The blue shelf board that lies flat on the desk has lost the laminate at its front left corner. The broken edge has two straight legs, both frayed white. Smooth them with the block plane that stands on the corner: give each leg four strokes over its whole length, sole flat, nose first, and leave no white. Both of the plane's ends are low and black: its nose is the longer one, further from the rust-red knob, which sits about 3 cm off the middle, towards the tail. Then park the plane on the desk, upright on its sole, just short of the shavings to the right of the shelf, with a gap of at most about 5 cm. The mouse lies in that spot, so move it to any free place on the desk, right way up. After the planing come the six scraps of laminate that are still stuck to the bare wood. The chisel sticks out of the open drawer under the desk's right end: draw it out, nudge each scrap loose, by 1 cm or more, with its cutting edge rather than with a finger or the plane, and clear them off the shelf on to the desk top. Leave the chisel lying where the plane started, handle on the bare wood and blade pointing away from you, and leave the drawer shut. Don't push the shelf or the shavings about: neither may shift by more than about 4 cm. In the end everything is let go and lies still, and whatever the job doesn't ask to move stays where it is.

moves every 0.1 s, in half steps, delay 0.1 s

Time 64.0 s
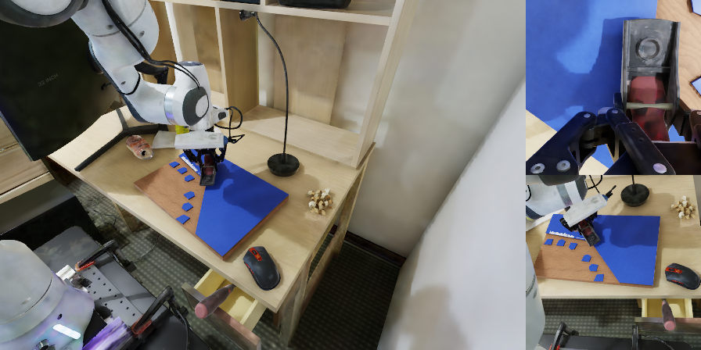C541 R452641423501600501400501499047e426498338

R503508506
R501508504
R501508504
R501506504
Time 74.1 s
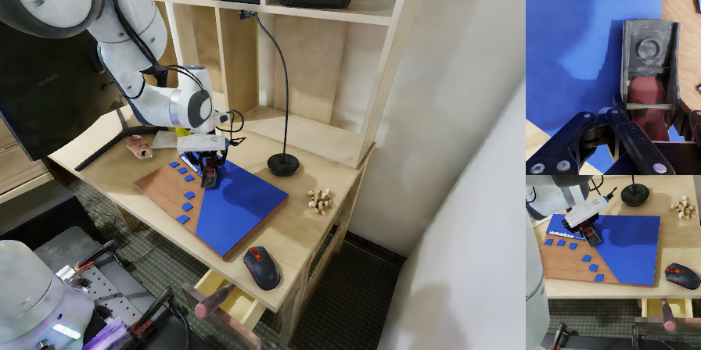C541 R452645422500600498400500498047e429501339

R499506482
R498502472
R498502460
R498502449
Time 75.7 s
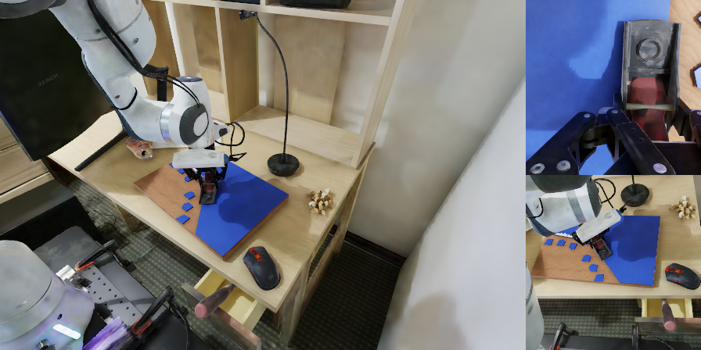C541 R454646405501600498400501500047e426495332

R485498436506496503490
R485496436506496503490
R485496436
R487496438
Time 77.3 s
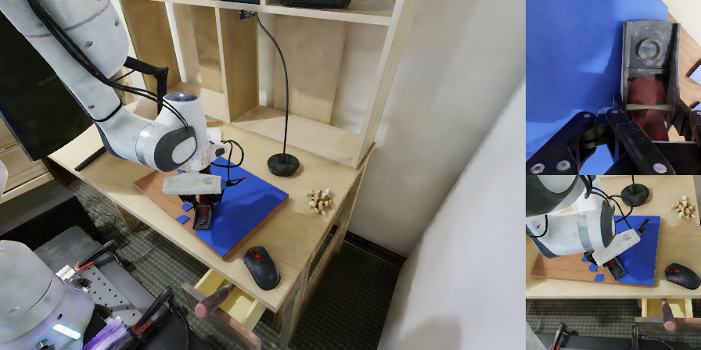C541 R454646380500600499400500499047e418489322

R491496439
R491496439
R491496439
R492496438
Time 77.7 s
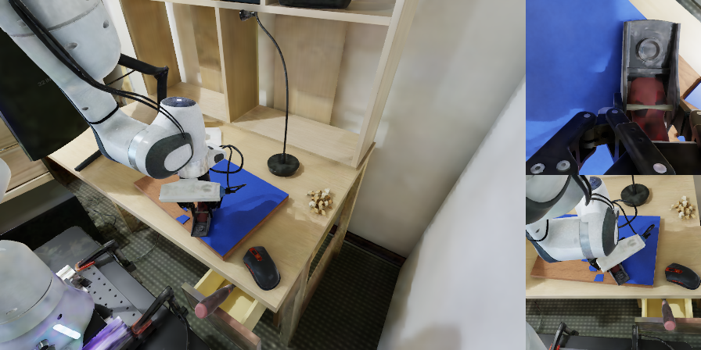C541 R454646375499600500400499499047e417488321

R492494438
R494494436
R495494438
R497494439
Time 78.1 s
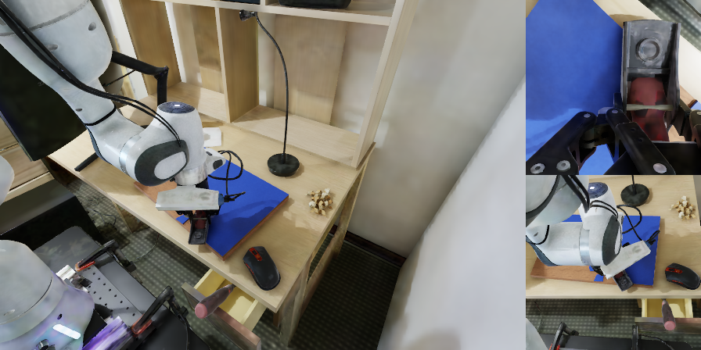C541 R453646368498600500400498500047e414486319

R496484450
R498474463
R501468499502512493490
R508464528500528492490
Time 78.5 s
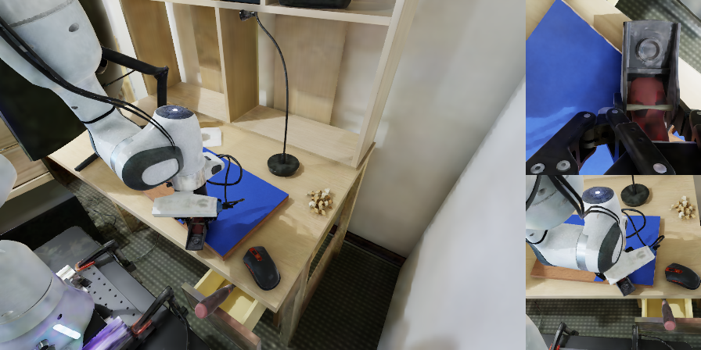C541 R453644365497600501400497501047e411485319

R511464548499542493490
R512466564499550496490
R513472574500552497490
R513478577500554497490
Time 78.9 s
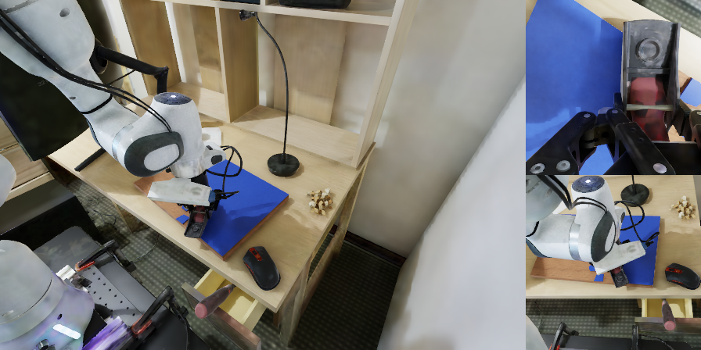C541 R454640374501600502403500523047e408485320

R512486581501554499490
R510492582501554501490
R510496582503556503490
R511498584503556503490
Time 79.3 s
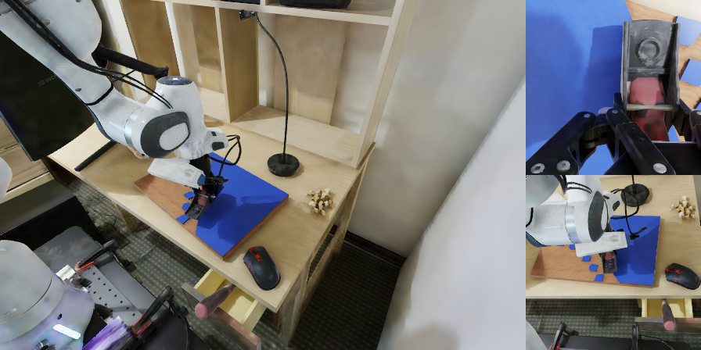C541 R456637385503600502411502545047e410486321

R513502585503556503490
R513506582501554501490
R510510560500538503490
R509512552500534503490
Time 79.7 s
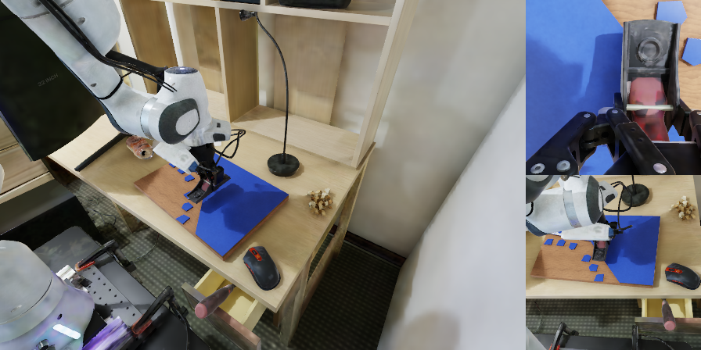C541 R457636398504600503426501567047e415488325

R508510545500532503490
R508508543501530501490
R505506537501526501490
R505506523501560501490
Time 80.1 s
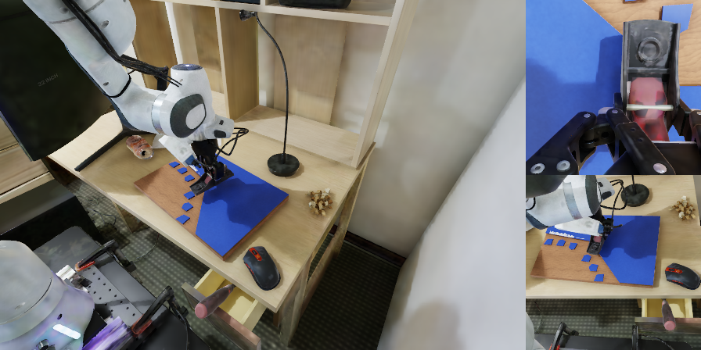C541 R458637405503600503438500578047e419491328

R504504510501596504490
R501504501501628504490
R499502499503644506490
R496500499506652506490
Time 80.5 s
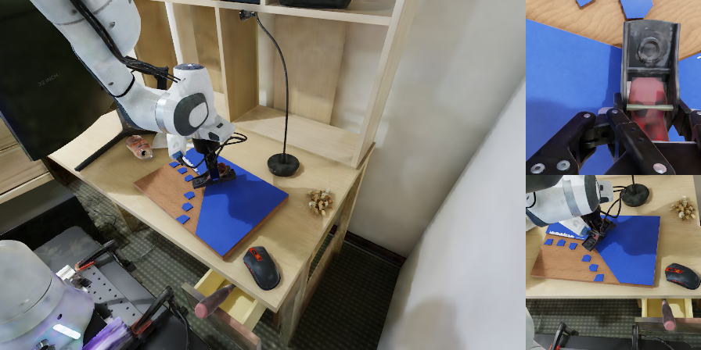C541 R460638407504600502480499598047e419492331

R494498500506656506490
R496502499504626504490
R496506499504594501490
R497506497504558501490
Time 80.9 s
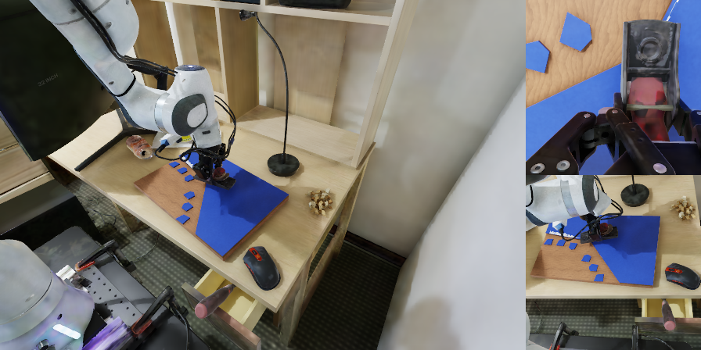C541 R459639407504600500553498584047e417492334

R497512497504542501490
R497516497506534503490
R496522499506532503490
R496524501506530503490
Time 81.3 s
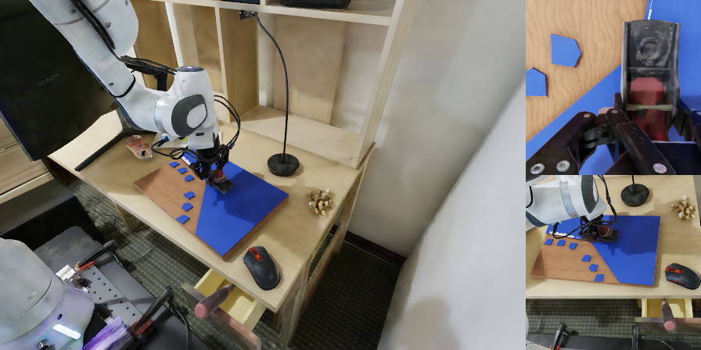C541 R459640406504600500567498574047e417492335

R496520501506522503490
R497514503506514503490
R499508504506508503490
R499504504506506500490
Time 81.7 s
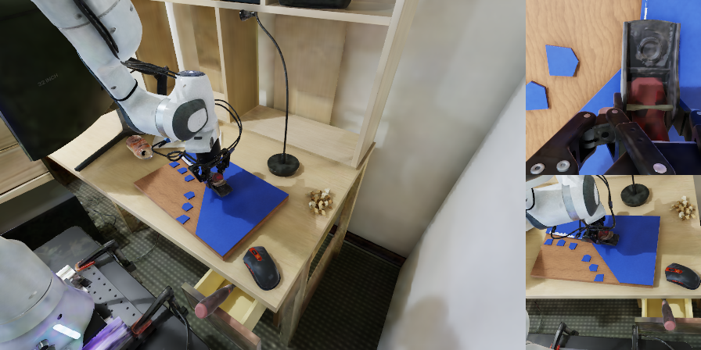C541 R459642406503600499574498567047e418493336

R497502506506504500490
R497502506506504500490
R496502501
R497504497
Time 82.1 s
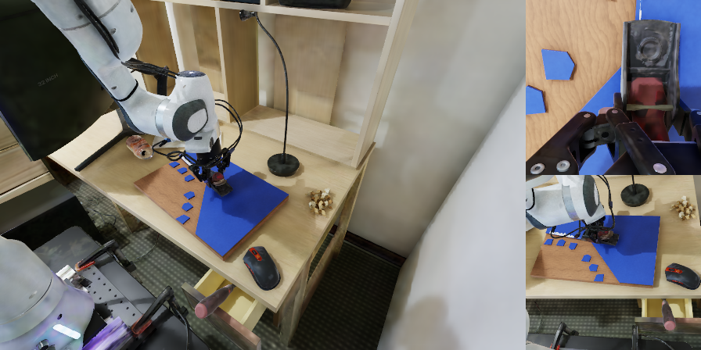C541 R459642407503600501575497566047e418494336

R497502494
R497502494
R497500497
hold
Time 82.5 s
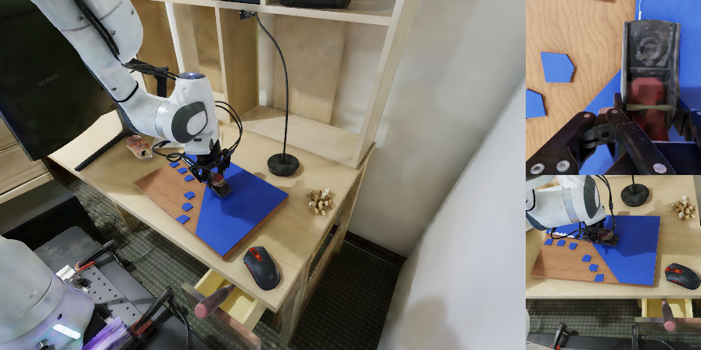C541 R459643406503600502576497565047e418494337

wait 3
R500502500
R500508500
R497514503
R496518504
R493522510
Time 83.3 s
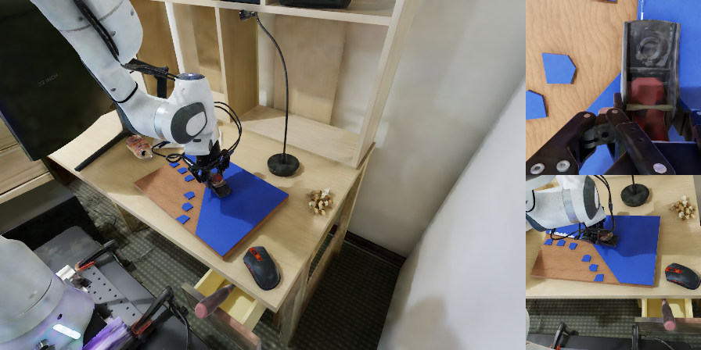C541 R459643407503600502576496565047e418494337

R490524513
R486520520
R483516528
R480514534
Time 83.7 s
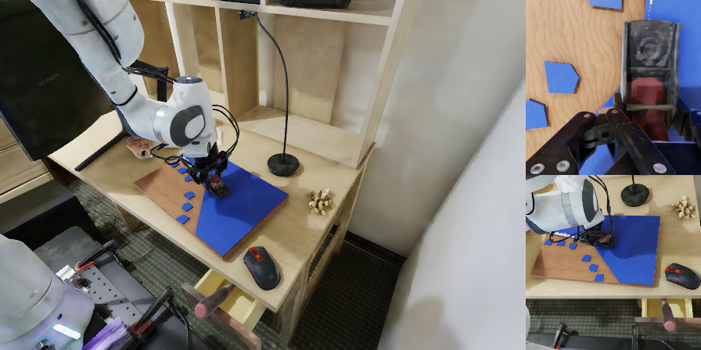C541 R456645408503600502574496567047e418495339

R478514538
R480514539
R481514538
R481514538
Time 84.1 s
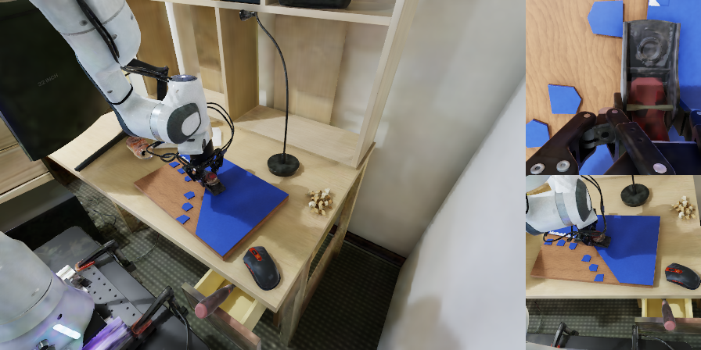C541 R452646412503600503574496567047e417495341

R481514538
R480514536
R480514536
R478514535
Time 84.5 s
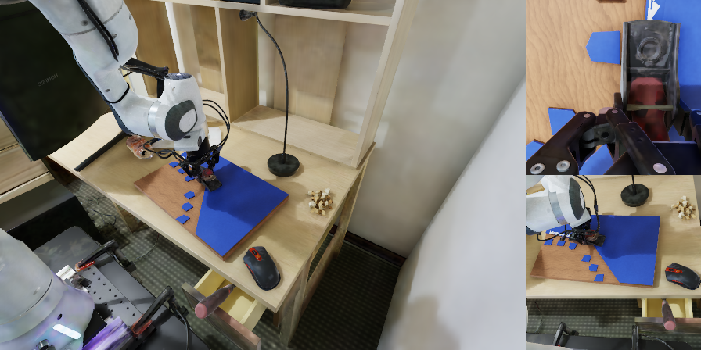C541 R449645417503600504574495567047e416496342

R480514534494502500490
R480514534494502500490
R480514534493502501490
R478514532493504501490
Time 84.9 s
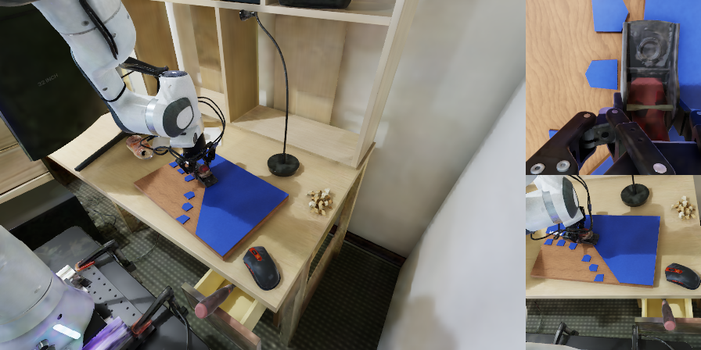C541 R445645421503600505574495567047e415497344

R478514532493504501490
R477516534493504501490
R477514534493504501490
R477514534494504500490
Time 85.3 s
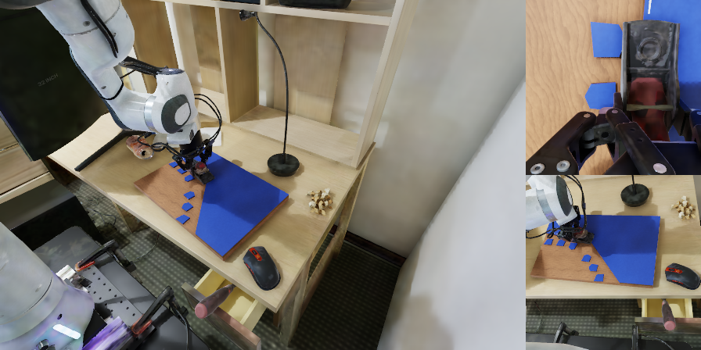C541 R441646426503600505574495567047e414498346

R475514535493504498490
R475516532493504498490
R477516534492502500490
R478516532492502500490
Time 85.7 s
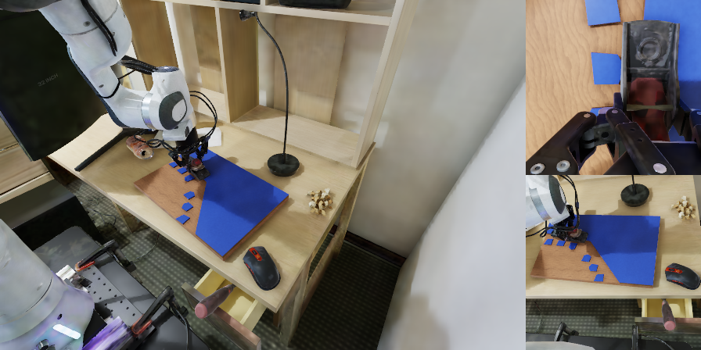C541 R437646430502600505574495567047e413499349

R481516532493502498490
R481516532493504498490
R480516534493504498490
R478516532493504498490
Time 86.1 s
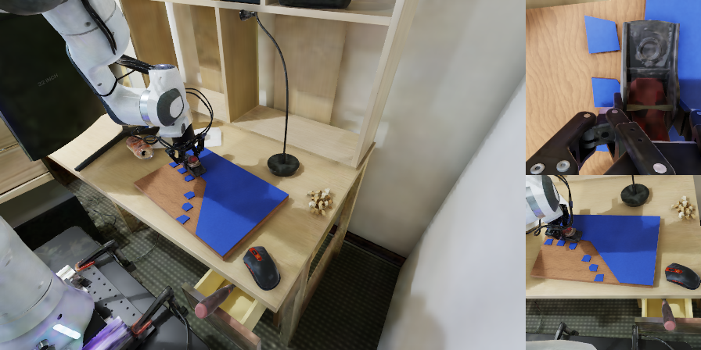C541 R433646435502600505574495567047e411500351

R481516532493504498490
R481516532493504498490
R481516532493504498490
R481516532493502498490
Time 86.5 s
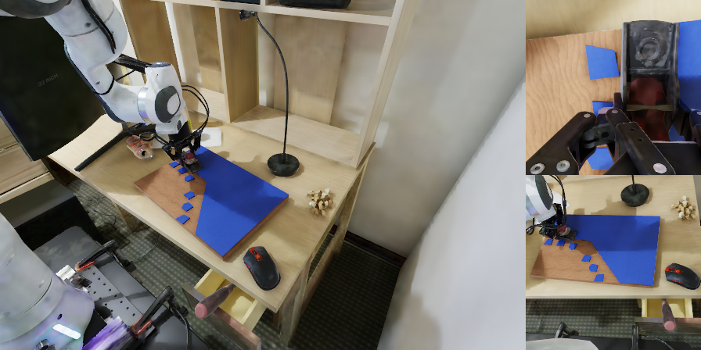C541 R429646439502600505574495567047e410501353

R481516532493502498490
R480516534493504498490
R480516534493504498490
R480516534493504498490
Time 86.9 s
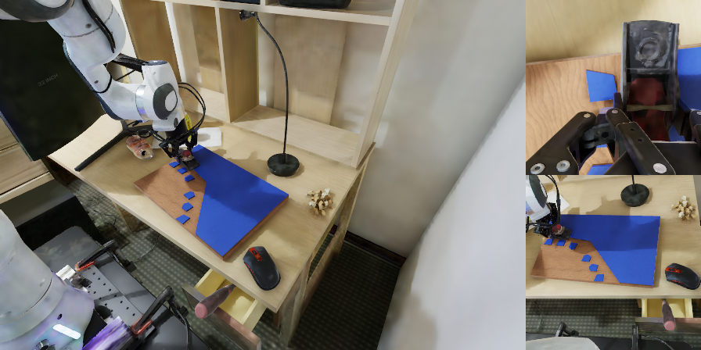C541 R425646444502600505574495567047e409503355

R480516534493504498490
R480516534493504498490
R481516532493504498490
R487516527493504498490
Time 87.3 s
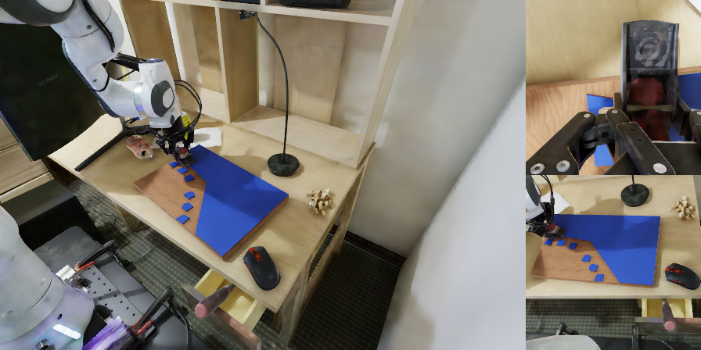C541 R421646449502600504574496567047e408504358

R493516521493504498490
R498496513494504497490
R504476507494504497490
R516464493494504497490
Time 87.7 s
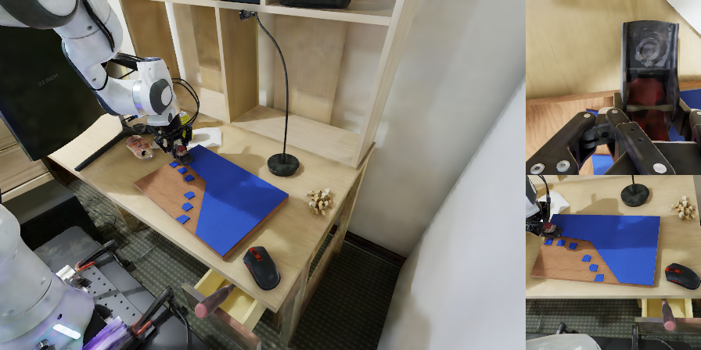C541 R419645451502600504574496567047e407505359

R526456481493504498490
R543456455493504498490
R558460433494504500490
R558470424494502500490
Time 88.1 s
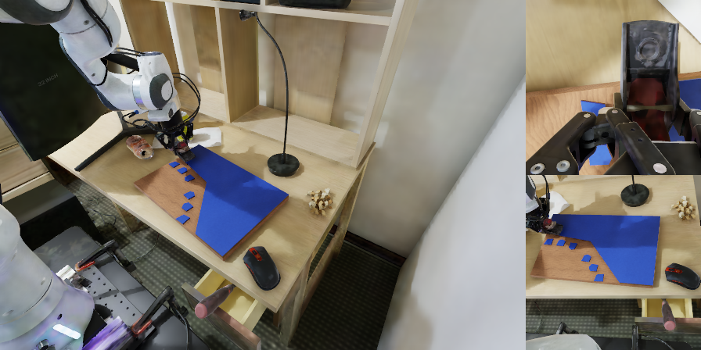C541 R422641450503600504575495567047e407503357

R561478413
R561484410
R551488420
R554488420
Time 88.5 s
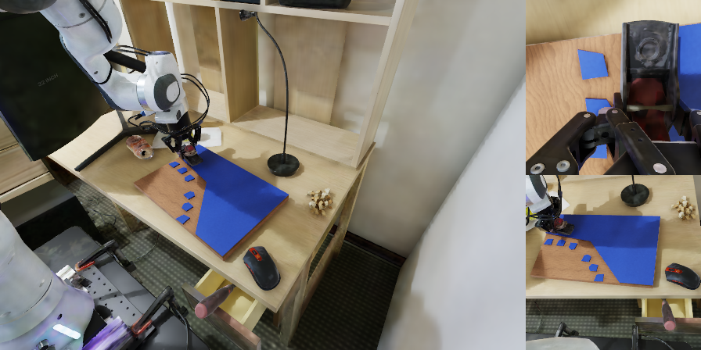C541 R431640440503600502575497566047e409499351

R556488420
R549488427
R553488426
R556488423
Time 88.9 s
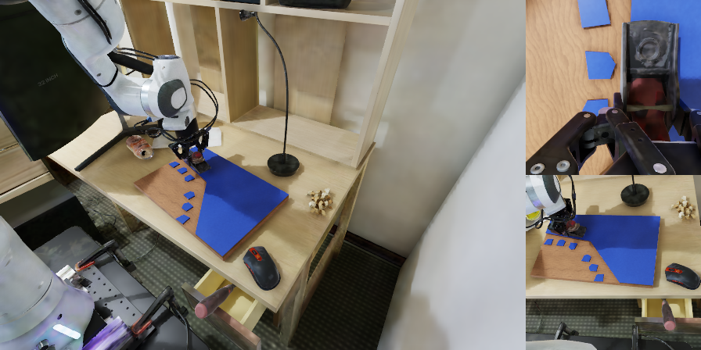C541 R439640430503600501575497566047e410497347

R549488430
R553492426
R552496427
R548498431
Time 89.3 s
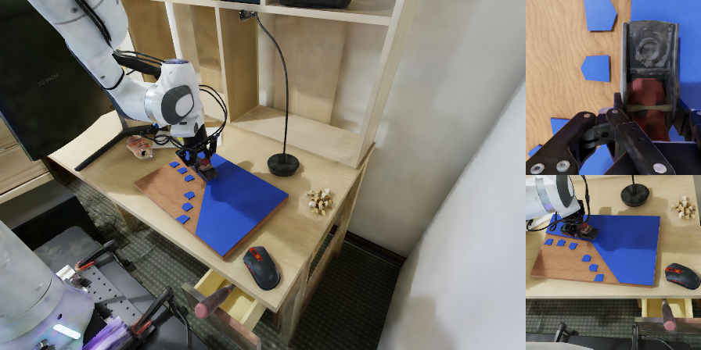C541 R449640420503600501575497566047e412494342

R532496450
R526500458
R522500465
R523502466
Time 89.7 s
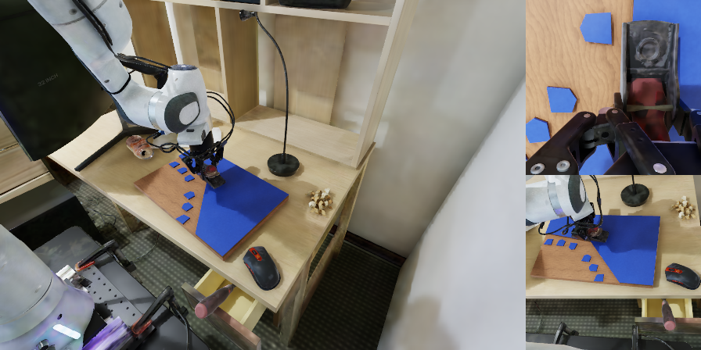C541 R454641413503600501575497566047e413494340

R522502468
R520502472
R517500475
R514500478
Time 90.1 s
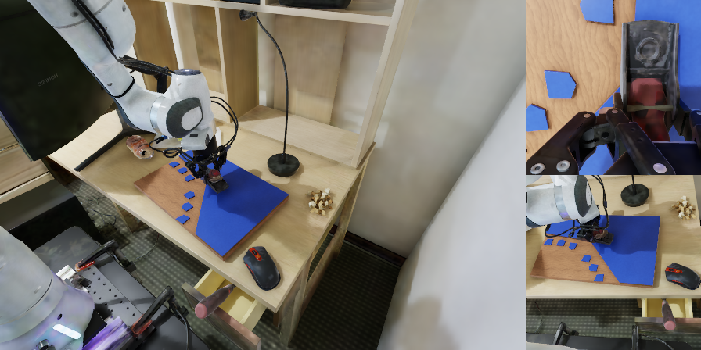C541 R456642410503600501575497566047e414494339

R514500480
R514500480
R513500482
R509498486
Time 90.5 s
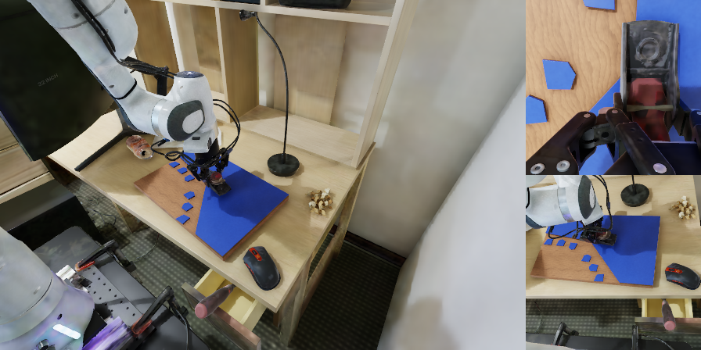C541 R458643408503600501575497566047e415494339

R507498490
R504496493
R503496494
R503496494
R503496494
R503496494
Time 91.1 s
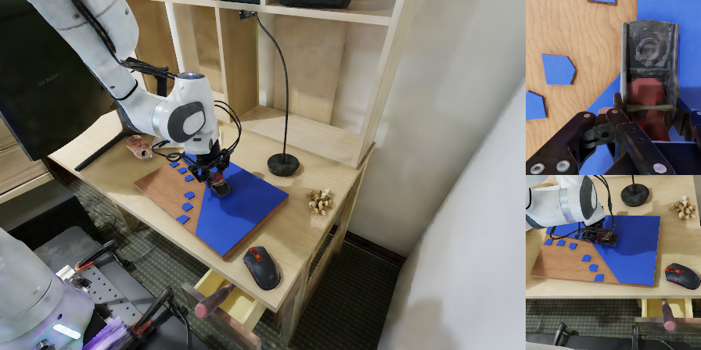C541 R459643407503600501575497566047e415494339

R501496496
R499496499
R496496501
R496498501
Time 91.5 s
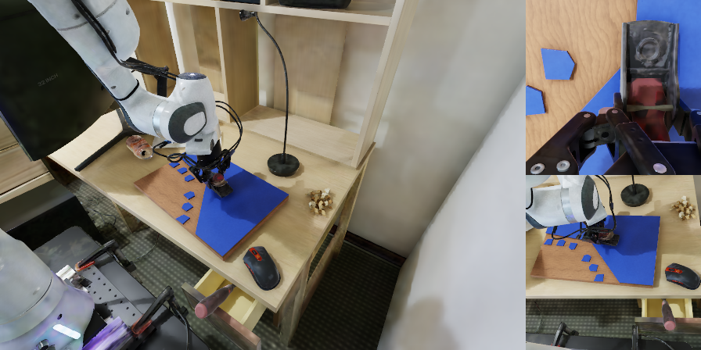C541 R459643406503600502575497566047e416494338

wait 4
R500506500
R499512501
R499518504
R496522507
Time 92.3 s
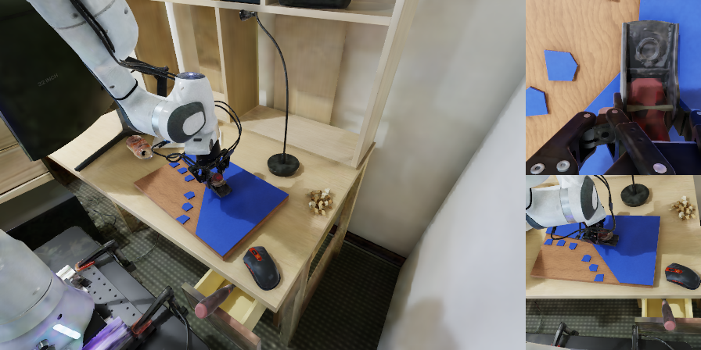C541 R459643406503600502575497566047e415493338

R493524513
R490524518
R484524527
R478522535
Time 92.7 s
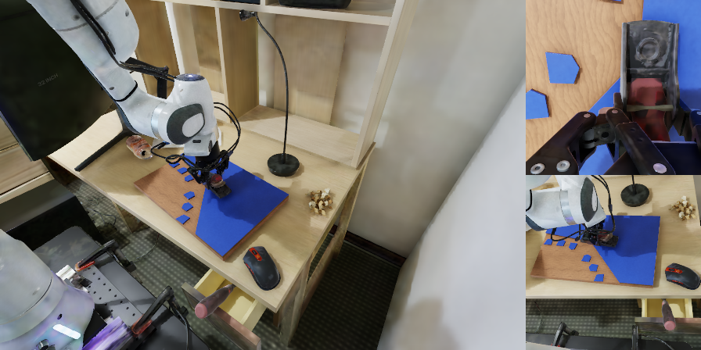C541 R457644406502600502574497567047e415494339

R475520541
R474520545
R477520548
R478518549
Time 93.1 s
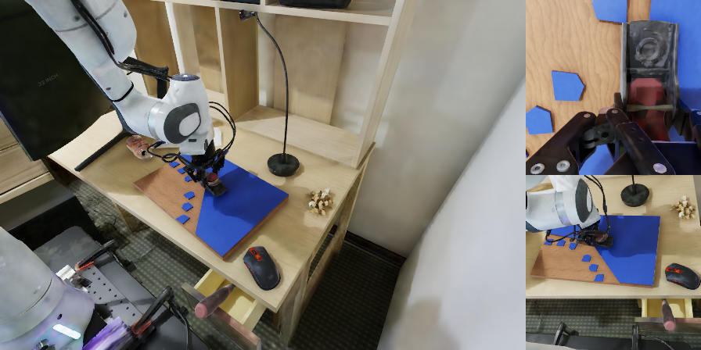C541 R454644409502600502574497568047e415494340

R479518548
R479518548
R478518546
R478518546
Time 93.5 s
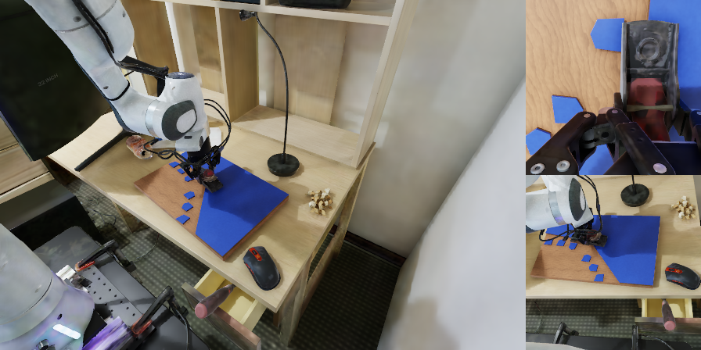C541 R450645414502600503574496568047e414495342

R477518545
R478516544496504499490
R478516544496504499490
R478516544496504499490
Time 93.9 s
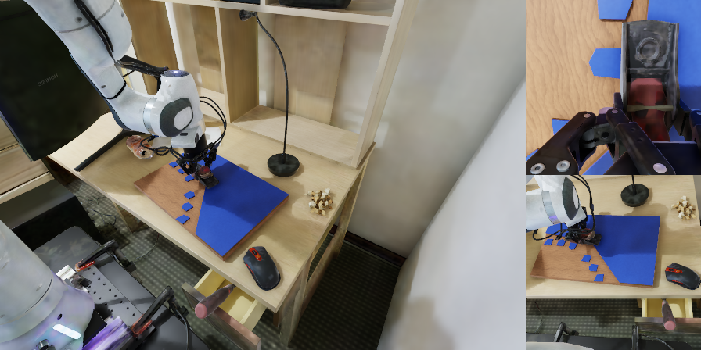C541 R446645419502600504574496567047e413496344

R478516541494504500490
R478518541493504498490
R477518539493504498490
R477518539493504498490
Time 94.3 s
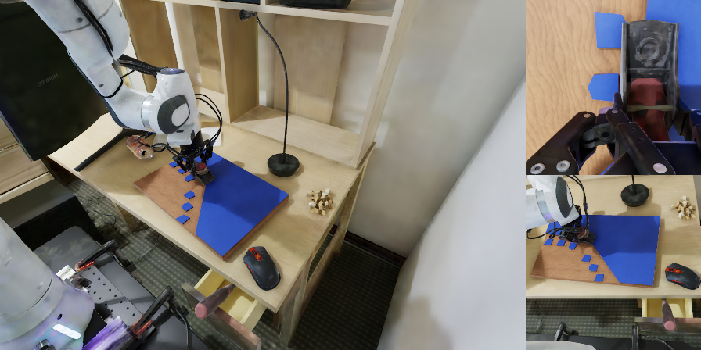C541 R442645424502600505574495567047e411497346

R477518539493504498490
R480516539493504498490
R480516539493504498490
R480516539493504498490
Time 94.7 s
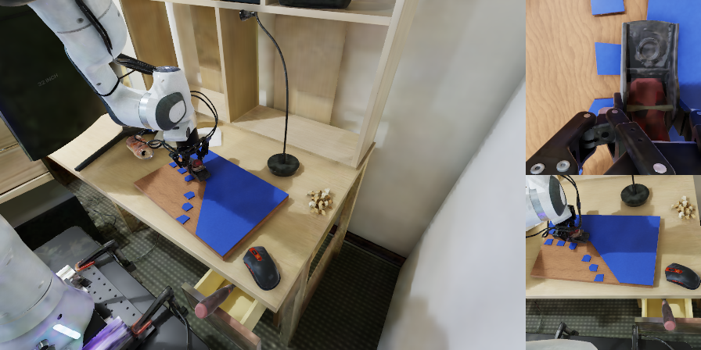C541 R437645429502600505574495567047e410498349

R480518539493504498490
R477518539493504498490
R477518539493504498490
R477518539493504498490
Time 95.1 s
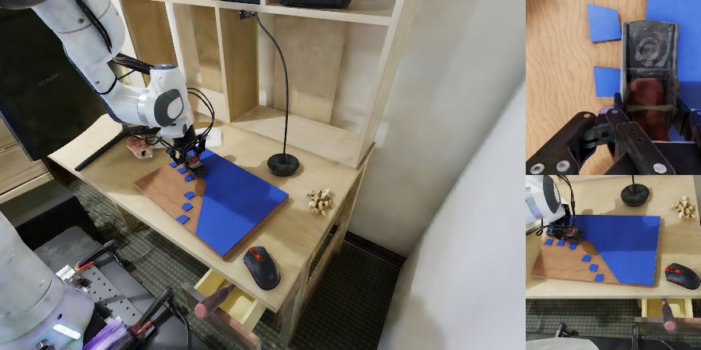C541 R434645433502600505574496567047e409499350

R477518539493504498490
R477518539493504498490
R477518539494504497490
R475518541493504496490
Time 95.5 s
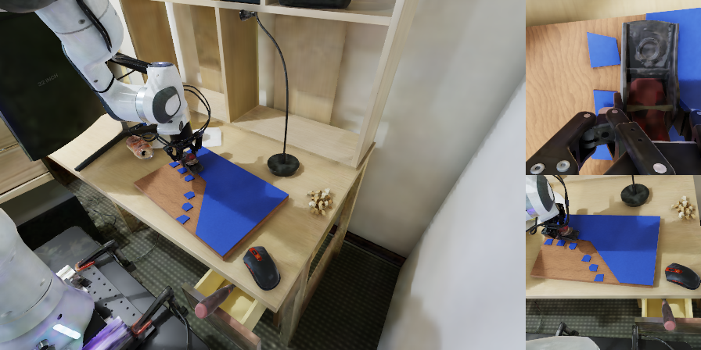C541 R431645437501600505574496567047e408500352

R475518541492504497490
R477518539492504497490
R481518541493504496490
R482520539493504496490
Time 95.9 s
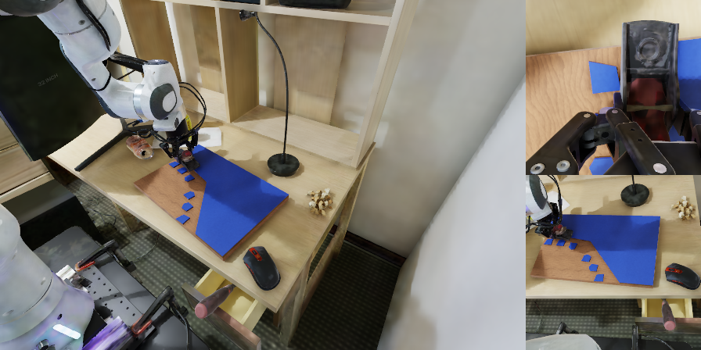C541 R426645442501600505574496567047e407502355

R481520538493504496490
R481520538493504496490
R480520539493504496490
R480520539493504496490
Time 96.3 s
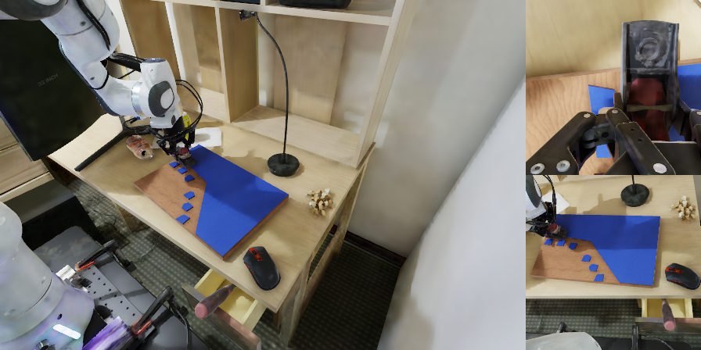C541 R422645446501600505574496567047e406503357

R487520532493504496490
R493520527493504496490
R500502517493504496490
R503482511493504496490
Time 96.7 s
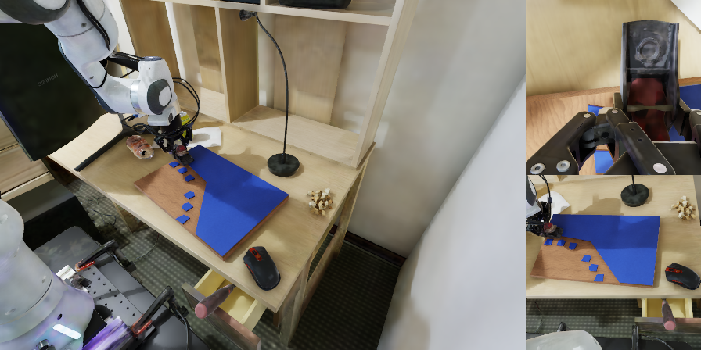C541 R419645450501600504574497567047e405504358

R513472499493504496490
R520464483493504496490
R537466458493504496490
R555472436494504497490
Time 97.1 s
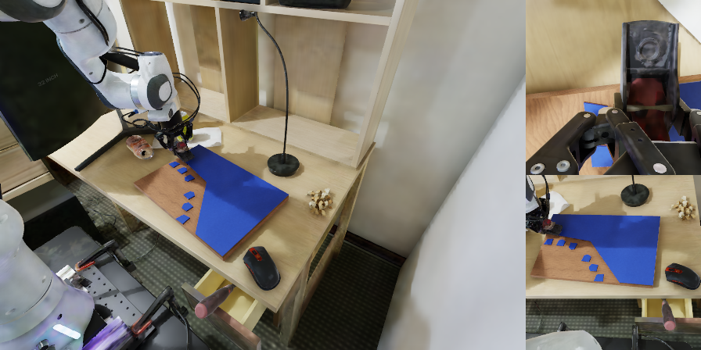C541 R421641451501600504574496567047e405503357

R558482427494502497490
R561490419
R559496417
R549498427
